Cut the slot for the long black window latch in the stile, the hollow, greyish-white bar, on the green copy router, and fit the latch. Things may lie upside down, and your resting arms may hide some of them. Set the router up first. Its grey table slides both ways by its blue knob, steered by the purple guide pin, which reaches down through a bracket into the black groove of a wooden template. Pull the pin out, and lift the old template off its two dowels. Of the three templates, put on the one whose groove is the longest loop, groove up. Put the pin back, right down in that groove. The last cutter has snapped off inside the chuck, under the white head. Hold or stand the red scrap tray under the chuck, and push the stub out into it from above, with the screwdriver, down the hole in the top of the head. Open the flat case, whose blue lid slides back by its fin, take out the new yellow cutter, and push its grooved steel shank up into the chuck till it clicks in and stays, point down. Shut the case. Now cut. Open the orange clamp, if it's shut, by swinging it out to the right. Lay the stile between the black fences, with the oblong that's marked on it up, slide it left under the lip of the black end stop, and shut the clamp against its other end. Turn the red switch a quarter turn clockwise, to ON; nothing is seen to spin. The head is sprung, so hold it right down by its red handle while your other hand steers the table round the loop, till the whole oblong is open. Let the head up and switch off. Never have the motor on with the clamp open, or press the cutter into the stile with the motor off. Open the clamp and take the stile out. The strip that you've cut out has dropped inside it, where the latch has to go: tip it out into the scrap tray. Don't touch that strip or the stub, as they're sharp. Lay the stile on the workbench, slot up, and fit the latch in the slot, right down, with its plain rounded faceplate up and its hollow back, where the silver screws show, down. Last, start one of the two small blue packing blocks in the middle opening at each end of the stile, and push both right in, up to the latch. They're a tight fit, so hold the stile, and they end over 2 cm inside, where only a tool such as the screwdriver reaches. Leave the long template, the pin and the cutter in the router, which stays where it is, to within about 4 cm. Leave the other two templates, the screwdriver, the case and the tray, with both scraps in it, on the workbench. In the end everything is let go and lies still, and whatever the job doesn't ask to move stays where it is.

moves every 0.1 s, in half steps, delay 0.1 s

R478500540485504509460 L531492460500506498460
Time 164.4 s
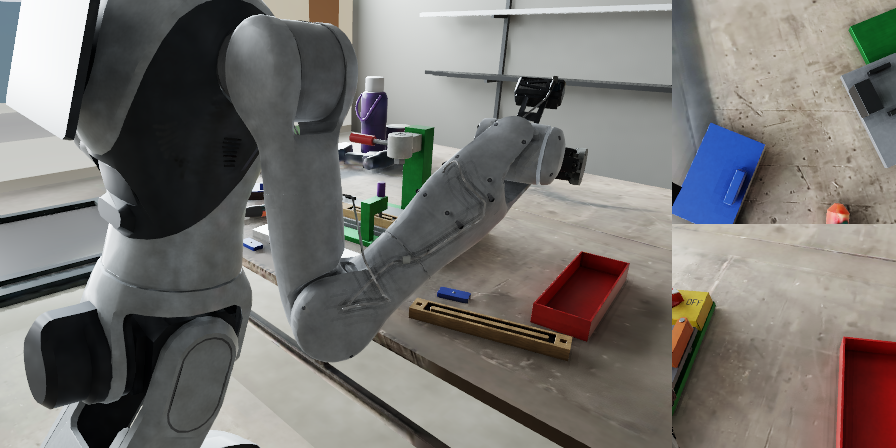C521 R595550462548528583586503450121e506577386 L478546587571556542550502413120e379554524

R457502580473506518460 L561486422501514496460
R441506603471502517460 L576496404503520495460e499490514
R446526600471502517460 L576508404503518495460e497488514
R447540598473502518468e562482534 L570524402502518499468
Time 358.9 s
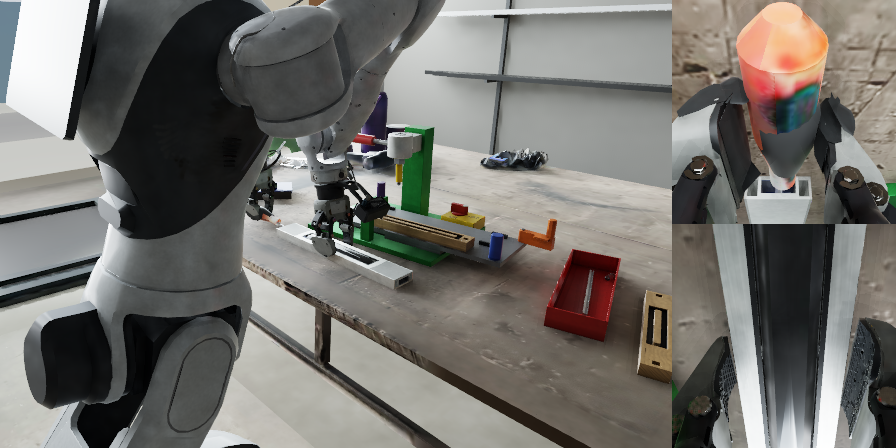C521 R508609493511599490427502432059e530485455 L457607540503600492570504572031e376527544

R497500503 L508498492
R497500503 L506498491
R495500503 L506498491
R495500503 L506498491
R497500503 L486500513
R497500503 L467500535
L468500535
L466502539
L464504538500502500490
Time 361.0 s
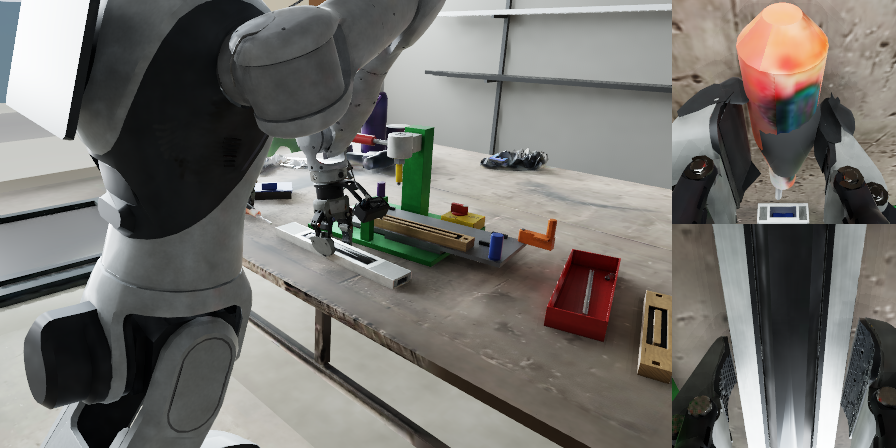C521 R508608493511599491427502432059e530485455 L443608554508599487571504570031e367514543

L489504512e501482504
L491500510
L498498508
L499500506502500500520
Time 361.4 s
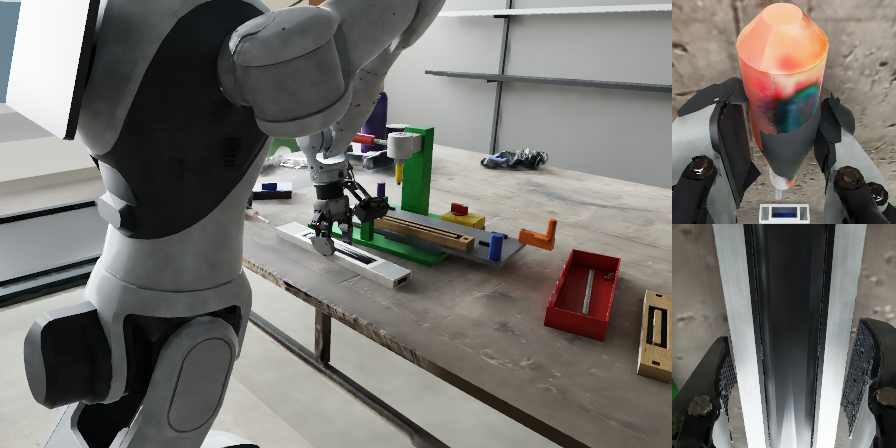C521 R508608493511599491427502432059e530485455 L442609555508599486571504570031e367512543

L499500506502500500520
L499500506502498500517
L499500504
L497500503
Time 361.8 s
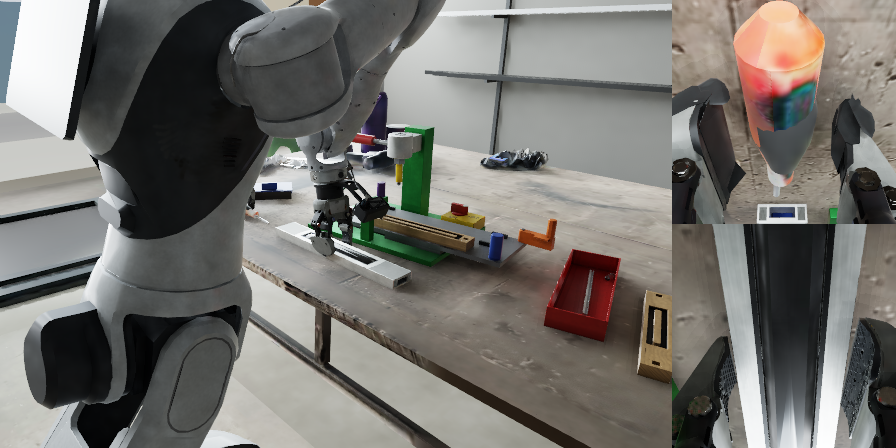C521 R508608493511599491427502432059e530485455 L442609555508599486571504570049e367512543

L497502503
L497502503
L497500503
L497500505
L497500505
L497500503
L497502503
L497502505
L497500505
L497500503
L497500503
L497500503
L497502505
L497502505
L497500503
hold
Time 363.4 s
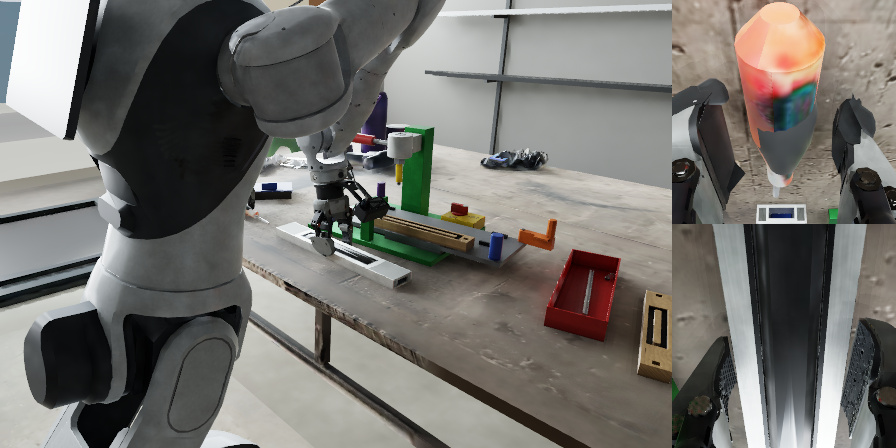C521 R508608493511599491427502432059e530485455 L442609556508599486571504571050e367511543

hold
R500500500500500500517 L500464502
R500500500500500500517 L500426502
R500500500500500500514 L502406509
L500406508
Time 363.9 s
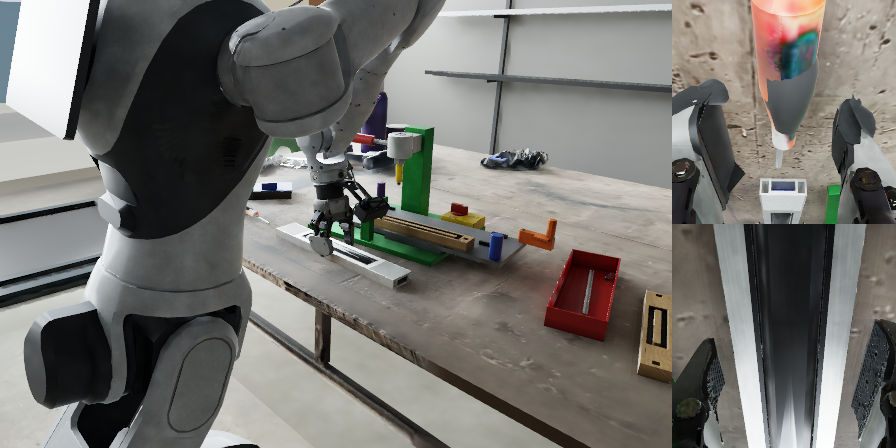C521 R508608493511599491427502432073e530484455 L441599555508599485570505571050e366507542

R503454497 L500444506
R506408493 L502482507
R521394481
R536400464
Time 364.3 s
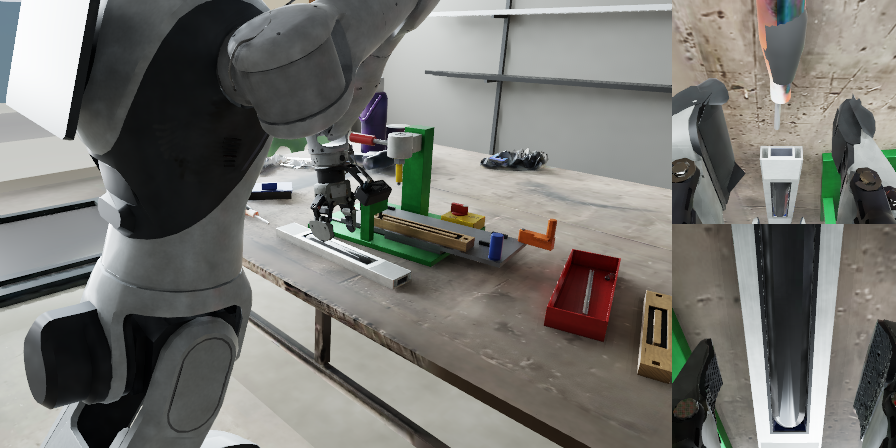C521 R510595491511599491427502432074e532475448 L442590556508599487571504571050e364501541

R545406452
R550410451
R530448470
R508484492
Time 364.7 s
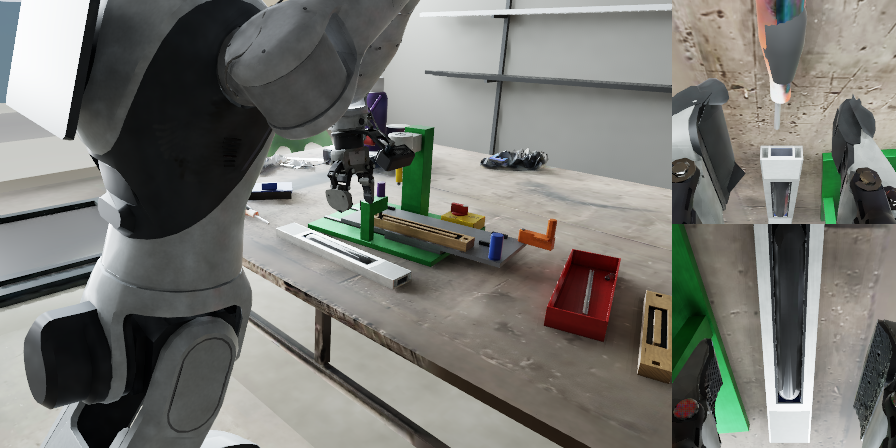C521 R518579483511599491427502432074e537464436 L442590556508599487571504571050e364502541

R497500495
hold
hold
hold
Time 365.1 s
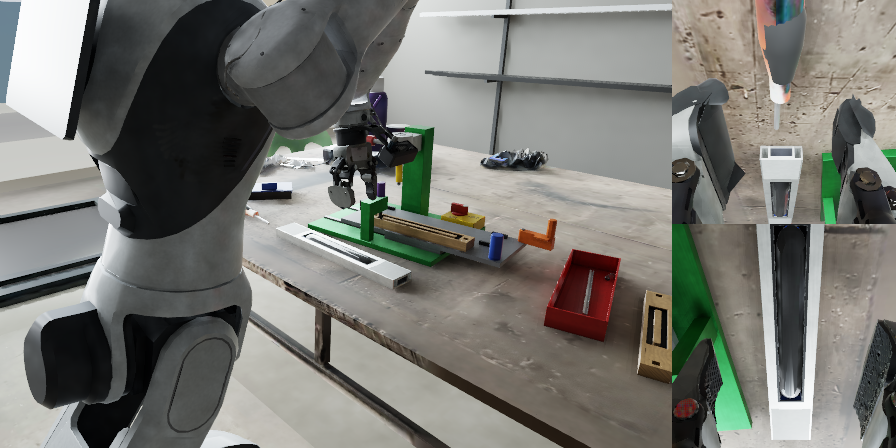C521 R518578482511599491427502432074e537462434 L442590556508599487571504571050e364502541

hold
hold
hold
hold
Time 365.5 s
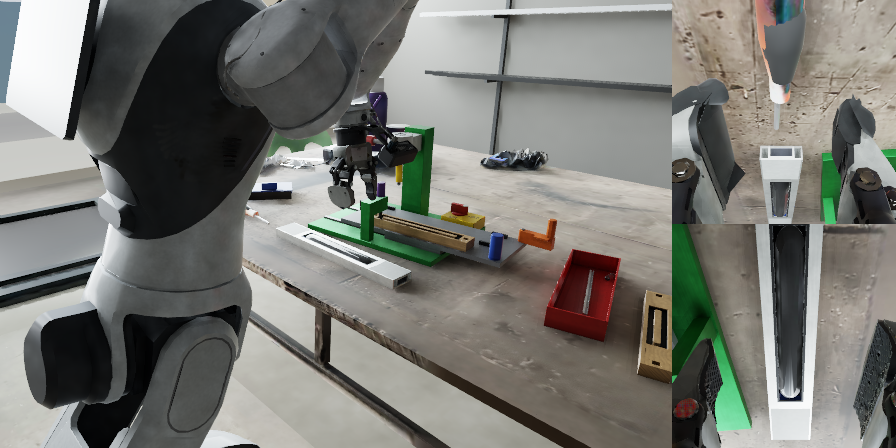C521 R518578482511599491427502432074e537462434 L442590556508599487571504571050e364502541

hold
hold
hold
hold
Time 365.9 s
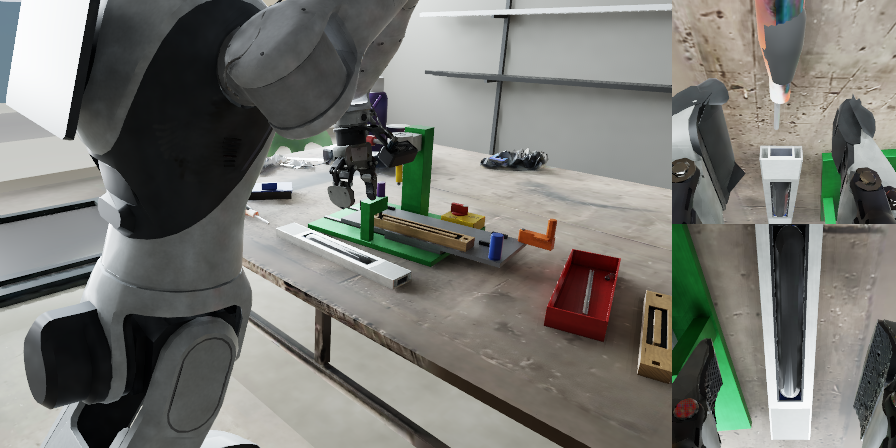C521 R518578482511599491427502432074e537462434 L442590556508599487571504571050e364502541

hold
hold
